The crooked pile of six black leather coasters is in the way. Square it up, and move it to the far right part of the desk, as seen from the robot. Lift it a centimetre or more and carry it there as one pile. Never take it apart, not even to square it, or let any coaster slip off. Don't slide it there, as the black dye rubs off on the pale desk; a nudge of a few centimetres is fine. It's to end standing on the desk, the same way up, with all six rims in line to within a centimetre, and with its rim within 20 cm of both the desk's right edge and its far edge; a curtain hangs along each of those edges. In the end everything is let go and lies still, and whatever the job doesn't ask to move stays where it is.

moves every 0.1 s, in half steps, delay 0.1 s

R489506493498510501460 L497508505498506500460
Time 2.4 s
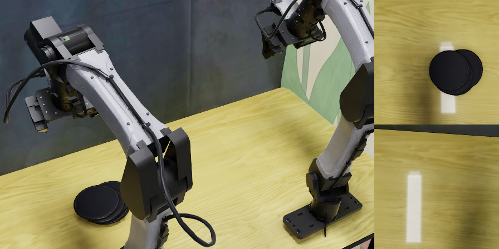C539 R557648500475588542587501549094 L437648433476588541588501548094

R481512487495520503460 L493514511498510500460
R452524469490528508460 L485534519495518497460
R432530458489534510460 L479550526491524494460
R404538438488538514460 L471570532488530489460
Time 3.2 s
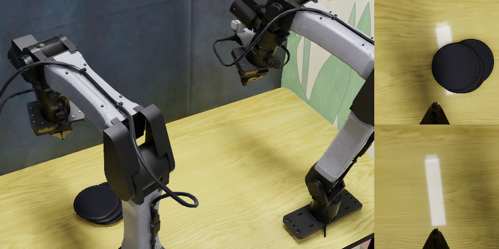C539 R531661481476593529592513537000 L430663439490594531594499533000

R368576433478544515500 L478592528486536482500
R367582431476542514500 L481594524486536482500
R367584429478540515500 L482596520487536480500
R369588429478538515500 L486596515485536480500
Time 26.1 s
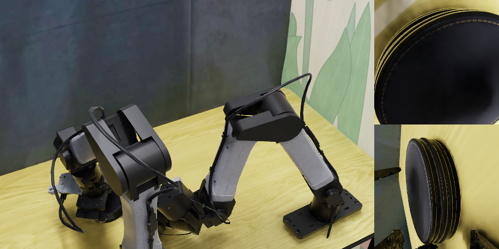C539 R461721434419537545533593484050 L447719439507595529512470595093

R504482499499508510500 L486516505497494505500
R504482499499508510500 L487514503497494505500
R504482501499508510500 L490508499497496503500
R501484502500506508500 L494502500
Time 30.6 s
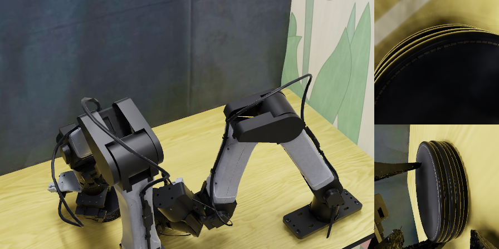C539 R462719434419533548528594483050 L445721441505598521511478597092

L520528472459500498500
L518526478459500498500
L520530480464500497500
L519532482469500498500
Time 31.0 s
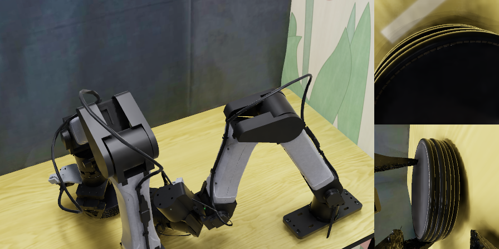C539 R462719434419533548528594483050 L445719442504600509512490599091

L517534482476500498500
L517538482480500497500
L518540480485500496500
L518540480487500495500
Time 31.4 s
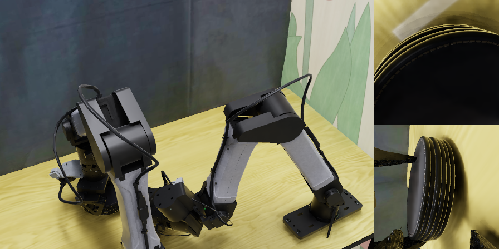C539 R462719434419533548529594483050 L445718442503600503512497599091

L518542480487500495500
L518542480487500495500
L518542480487500495500
L518542480487500495500
L518542480487500495500
R489504510 L518542480487500495500
R479510519 L518542480487500495500
R464512528 L518542480487500495500
R457512532 L518540480487500495500
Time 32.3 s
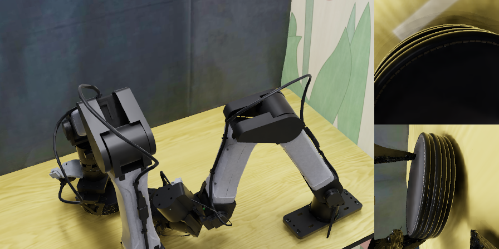C539 R460719434419534547529594483050 L445718442503600503512497599091

R455508538 L518542480487500495500
R460504535 L518542480487500495500
R470506527 L518542480487500495500
R480510522 L518542480487500495500
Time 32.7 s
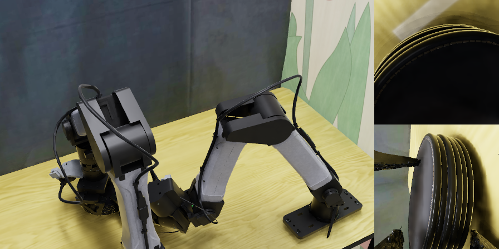C539 R454719438418533547528595483050 L445718442503600503512497599091

R490512516 L517538473489500495500
R494512515 L515536467491498496500
R496508515 L515534467495498495500
R496508515 L513532466501498494500
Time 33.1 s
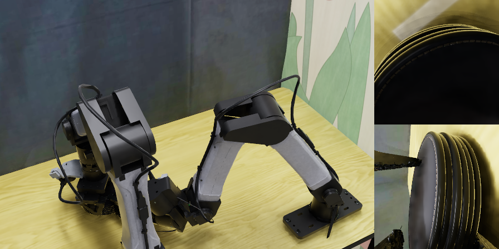C539 R453720438418533547528594483050 L445718442502600503512496599091

R496508517 L511526472505498495500
R496506515 L509520480510500494500
R498502510 L506504485510500494500
R500496502501500504500 L503488486507502496500
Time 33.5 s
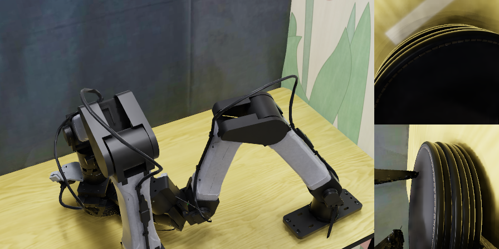C539 R452721440419534548529594483050 L445719442502600509511491599089

R500494498 L504474483505502495500
R500492498502500507500 L505464481
R500490498502500507500 L505458481505502497514
R500490498502500507500 L507460479
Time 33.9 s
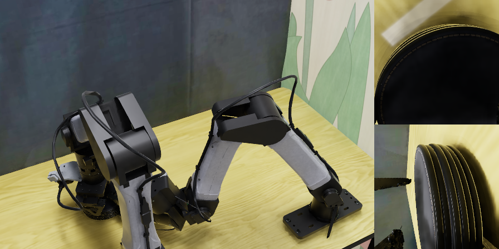C539 R452721440419533548529594483050 L445717441501599511510489599088

R502490499502500509500 L507464481501502496496
R502488499502500509500 L506466483501502496493
R503488497502502509500 L506466483
R503488497502502509500 L504466483
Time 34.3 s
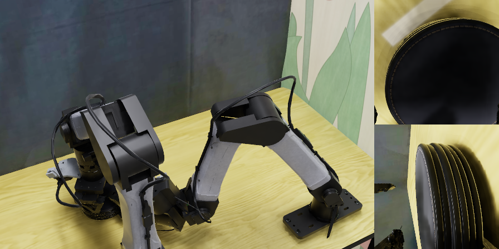C539 R452721440418532548528595484050 L445713441501599511511489599087

R504488499502502509500 L504468483
R505490503502502507500 L504474483
R506492501501502504500 L506480485
R505492503 L506482485
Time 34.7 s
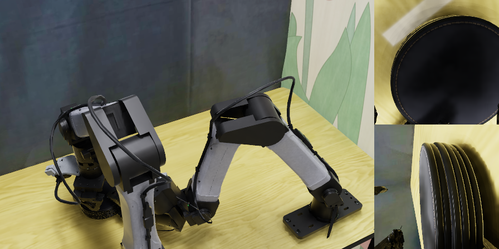C539 R452720440417530548526595485050 L445711440501599511511489599087

R505494503 L505484487
R503494503 L505484489
R501494502 L505484489
R502494500 L504486491
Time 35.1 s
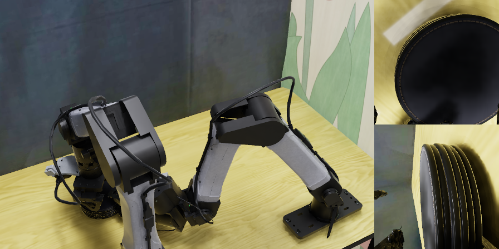C539 R452720440417530548526595485050 L445710439502599511511489599087

R500494500 L506492493
R500496500 L505498495
R500496498 L502502499
R499496498
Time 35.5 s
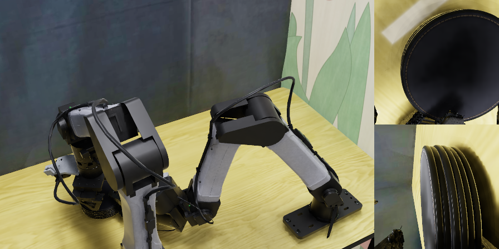C539 R453720441418530549525596485050 L445709438503599512511488599087

R499496498
R499496498
R499496498
R499496498
R499496498
R499496498
R499496498
R499496498
R499496498
R499496498
R498496500
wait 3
R500494500501500502469 L491482494
R498492500501500502469 L485464488
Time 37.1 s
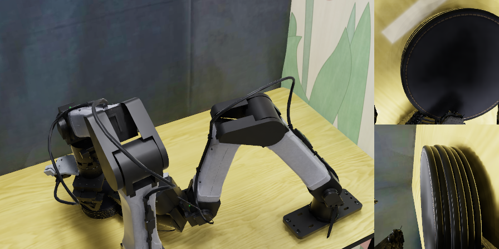C539 R453720441418530549525596485042 L445709438503599512511488599087

R498490500501500504484 L481448485
R500494500503500503494 L486444482
R500490500503500503495 L493448480
R500492502503500503495 L503464480497504497500
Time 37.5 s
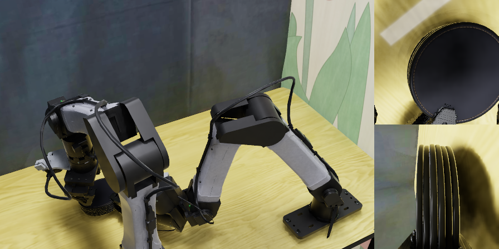C539 R452719441418528549524596485024 L441703437501599513509487599087

R500488502505500505505 L504470483497504495500
R500484502504500507500 L506472483499504496500
R500482502504500507500 L502470486
R498480501504500507500 L501470488
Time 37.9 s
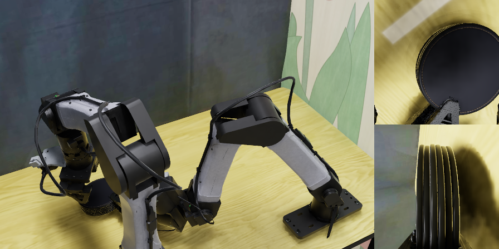C539 R452719441417528549524596486024 L440699435502599512509488599087

R498480501504500507500 L502474490
R498472501505500512500 L502472490
R497466503509502515500 L502472490
R497468503507502514500 L504476493
